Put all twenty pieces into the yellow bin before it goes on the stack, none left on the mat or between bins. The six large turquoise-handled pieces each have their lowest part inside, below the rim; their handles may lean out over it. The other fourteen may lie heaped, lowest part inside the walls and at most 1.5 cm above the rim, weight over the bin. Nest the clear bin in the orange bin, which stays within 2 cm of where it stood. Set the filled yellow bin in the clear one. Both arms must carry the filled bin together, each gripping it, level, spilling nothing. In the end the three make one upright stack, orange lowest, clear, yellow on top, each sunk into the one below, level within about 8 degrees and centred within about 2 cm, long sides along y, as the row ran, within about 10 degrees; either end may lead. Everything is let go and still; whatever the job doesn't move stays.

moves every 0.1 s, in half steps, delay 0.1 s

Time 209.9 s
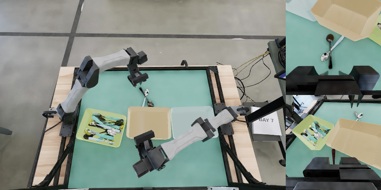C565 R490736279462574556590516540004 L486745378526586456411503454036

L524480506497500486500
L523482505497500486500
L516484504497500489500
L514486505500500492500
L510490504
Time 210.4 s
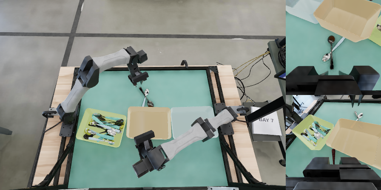C565 R490736279462574556590516540004 L488743379530584454412506454036

L504496501
hold
hold
hold
R483474512495500511496 L503516497501500499500
R468452522491500522496 L505530494503498494500
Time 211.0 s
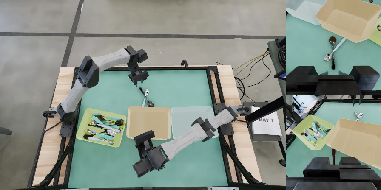C565 R489737279460574555590519540004 L490743379532583455412509454036

R473438532492498520496 L498536487
R469422536491496522496 L488538475497498500500
R463426537489494520496 L499528477501496493500
R462442538489492514496 L495520476500496494500
R463458539489490506496 L494502475
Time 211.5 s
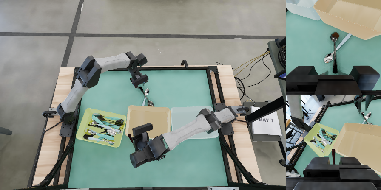C565 R481729285450570550586535538004 L492754380537583457413515454036

R460470537489488503496 L496494475
R457472531487486505496 L498498473
R453470527485484508496 L499502472496500504500
R451468526486482509496 L498506470496500504500
R450470524486480509496 L499504472496500504500
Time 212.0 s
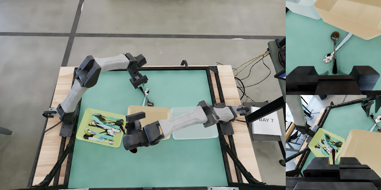C565 R469726296444570543582543537004 L492754380538582458413516453036

R448470526488478510496 L496504475496500504500
R446470523489478514496 L495504476496500504500
R446472523491478516496 L494504478496500504500
R448480523493476513496 L494504478496500504500
R451490523495476511496 L492504479496500504500
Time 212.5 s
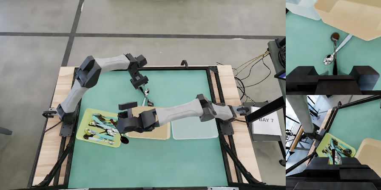C565 R457720305432565534573555541004 L492754379538582458414516452036

R448500523498476511496 L492504479496500504500
R447514524500478511496 L494504480496500504500
R448538520502478510496 L494504480496500504500
R450556519503480508496 L494504480496500504500
R462578511504480504496 L494504480496500504500
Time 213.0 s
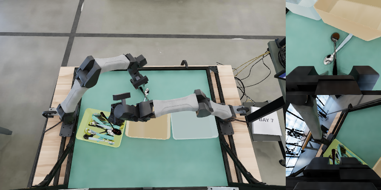C565 R445716314420553527559566546004 L492754379539582458414516452036

R473602508506482500496 L494504480496502504500
R489620500505484486496 L495504482
R497620494505486477496 L498504487
R498602493504488476496 L498504487
R495562490501490484496 L498504487
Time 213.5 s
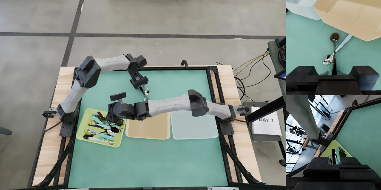C565 R443732317421556525560561552004 L492754379538582458414516452036

R488532492500492492496 L498504487
R486516492498494496496 L498504487
R486520492498494496496 L498504487
R491534495500494492496 L498504487
R494544495500494489496 L498504487
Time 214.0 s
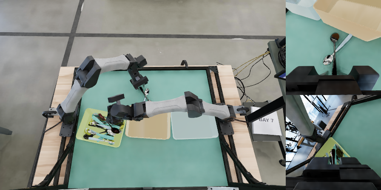C565 R442734317423559524561559553004 L492754379538582458414516452036

R494544495498496490496 L498504487
R493540493500496492496 L498504487
R493528493498496493496 L498504487
R494520492497496497496 L498504487
R494516492 L498504487
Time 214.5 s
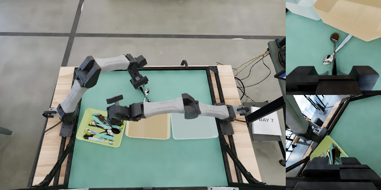C565 R442739317426563524564555553004 L492754379538582458414516452036

R496516493 L498504487
R498520493 L498504487
R497520492 L498504487
R498520493 L498504487
R497516494 L498504487
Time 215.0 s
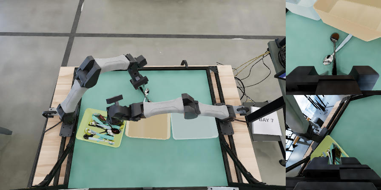C565 R441739317426563523564556553004 L492754378538582458414516452036

R498508496 L498504487
R497498497 L498504487
R497490500 L498504487
R497490500 L498504487
R497492500 L498504487
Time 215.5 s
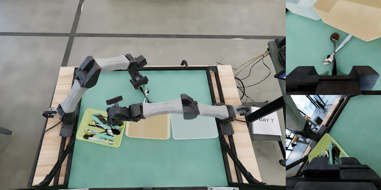C565 R441742316426564522564555554004 L492754378538582458414516452036

R497494500 L498504487
R500496500 L498504487
L498504487
R503508500 L498504487
R503508500 L498504487
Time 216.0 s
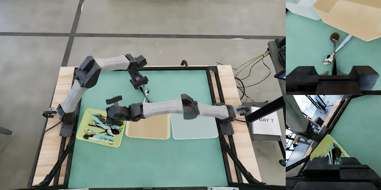C565 R441740316425563522563556554004 L492754378538582458414516452036

R503506500 L498504487
R503506500 L498504487
R503506500 L498504487
R503506500 L498504487
R503506500 L498504487
R503506500 L498504487
R503506500 L498504487
R503506500 L498504487
R503506500501500499523 L498506487496500502464
R503506500501500499523 L498508487496500502464
R514476497501500499519 L505506491499502499479
R525444494 L508504494500504497488
R532412492 L508504494500504497488
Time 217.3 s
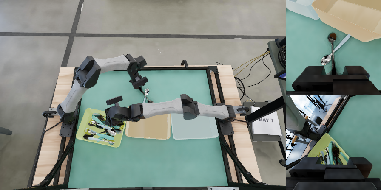C565 R444746317429567522566552554026 L490755377536583457414512451013

R539374487500496508500 L508504494500504497488
R548362484502494510500 L508504494
R556378481503490508500 L508476500
R557400477504488507500 L509448505
R563426471504484501500 L514424508500504494490
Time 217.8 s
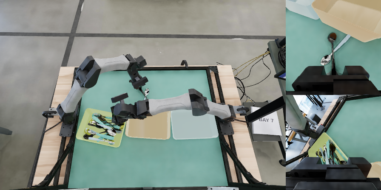C565 R455734317431569522567549556026 L488754375533583455413508451013

R567438467504482498500 L529406525507502487490
R567442467506480500500 L529402533509502484490
R566440468506480500500 L524398530509502484490
R566438468507480501500 L522420529509502484490
R566442468506478500500 L521440530512502484490
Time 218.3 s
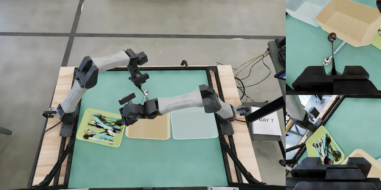C565 R470733314435574518565541564026 L490742375532582453413506451013

R567446470507478498500 L518454528511502486490
R567450470508476497500 L515458528511500486490
R571454471510476495500 L515458528511500486490
R571458471510476495500 L514458526510502487490
R571458471510474495500 L512460525510502487490
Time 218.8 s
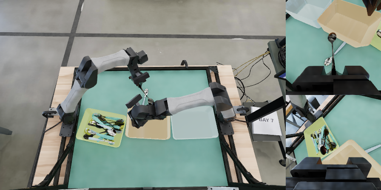C565 R484732310440579514559532574026 L491741375533582454413508452013

R571460474510474495500 L512466519508502488490
R571460474510474495500 L502482513505500494490
R571462474510474495500 L497496509
R571462474510474495500 L495504506
R571464474511472494500 L497506503
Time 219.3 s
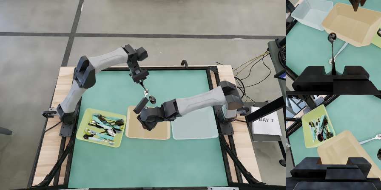C565 R499732307446584511550521584026 L492736377537582456413514453013

R570466475511472494500 L497506500
R570468475513472495500 L499506499
R571468477511474497500 L499506499
R572470479511474497500 L499506499
R570470481511474497500 L499506499
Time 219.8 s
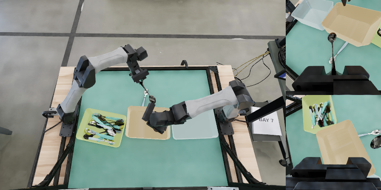C565 R515732304453588509537510592026 L492736377537582456413514453013

R570472481513474495500 L499506499
R570474481513476495500 L499506499
R569476482513476498500 L499506499
R568476487514478500500 L499506499
R569476488514480500500 L499506499
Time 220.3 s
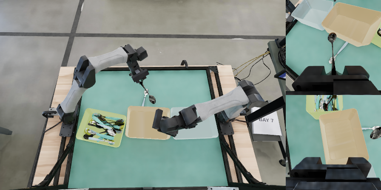C565 R530732300460591508521501598026 L492736378537582456413514453013

R568476489514480500500 L499506499
R568478489513482501500 L499506499
R566480491513482501500 L499506499
R568482489513484501500 L497506497
R566482491511484502500 L499506499
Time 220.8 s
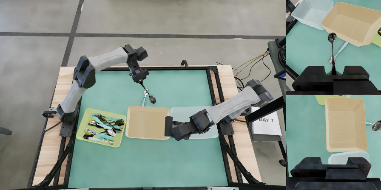C565 R544732297464593510509493599026 L492736378537582457413515453013

R565484490510486504500 L499504499
R565484490509490505500
R565486490507492504500
R541486495504498507500
R535488495502502507500
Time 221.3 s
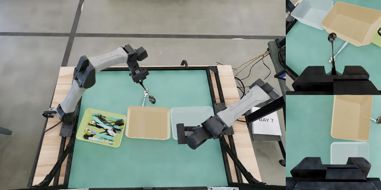C565 R559732294467594512496486599026 L492736378537582457413514453013

R534488496500504508500
R541490495500502508500
R525488496499504510500
R520490497497504509500
R518492498497504509500
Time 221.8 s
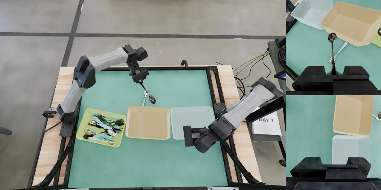C565 R565733293467593513496485599026 L492736378537582457413514453013

R520492497499504507500
R517490497499504507500
R516492498497504509500
R516492498497504509500
R516492498497504509500
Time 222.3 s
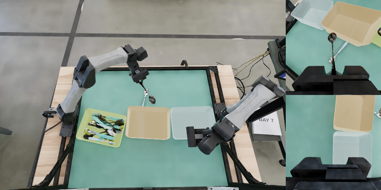C565 R570734293467593513496484599026 L492736378537582457413514453013

R508490497497504509500
R506488500499504507500
R501486501499502507500
R500486500499502507500
R497486500497502509500
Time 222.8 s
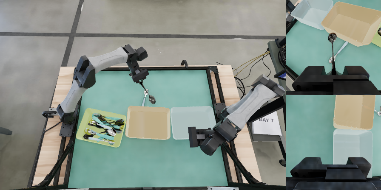C565 R571735293467593514497484599026 L492736378537582457413514453013

R497486500497502509500
R499488501499502507500
R500494500
hold
hold
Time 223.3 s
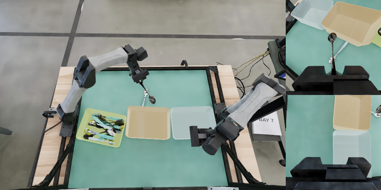C565 R571733293464592513498485599026 L492736378537582457413514453013

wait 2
R500510500 L484478488
R499520501 L471454475499498501490
R499522501 L468448473
R497526503 L459440467503494500490
R496530502 L454440462506490500490
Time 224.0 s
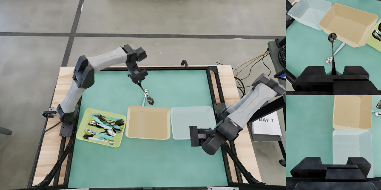C565 R571736293463592513499485599026 L488734375535582455413510452013

R496536504 L445450454506488503490
R496540507 L442458448504486504490
R497542509 L442468445504482507490
R498544511503498494500 L439474445504480507490
R499534510503498494500 L439478445504478507490
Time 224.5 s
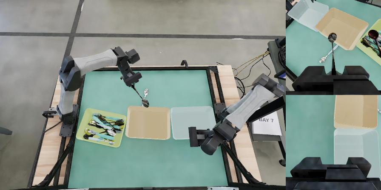C565 R570742293461591512499487599026 L478728366536584460417509444013

R500522508503498494500 L436480445503476508490
R499512504503498494500 L435482447503474508490
R499510501 L435486447503472508490
R499510501 L435488447503470506490
R499510501 L435490447503468506490
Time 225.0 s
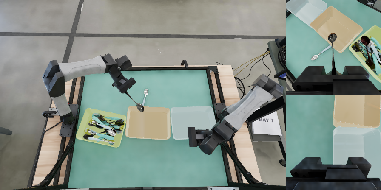C565 R570744294462592513498485599026 L467727357537587467426506433013

R497506500 L432492447502468504490
R499504499 L433492448502466504490
L433494448499466504490
L435496450499466501490
L435498450497466500490
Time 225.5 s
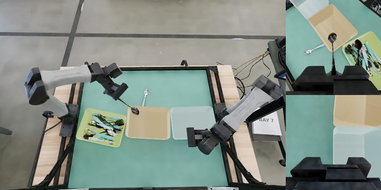C565 R570745294464592513497485599026 L456725348540588474438505421013

L433500448497466500490
L433502448496466499490
L435506450496466499490
L436510451494466497490
L438514450494468497490
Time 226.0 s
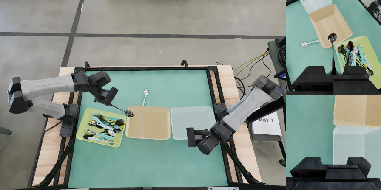C565 R570745294464592513497485599026 L445724338546587481455505411013

L438520452491470497490
L438524452491470497490
L441534455493472496490
L442540456493474496490
L460532473496480499490
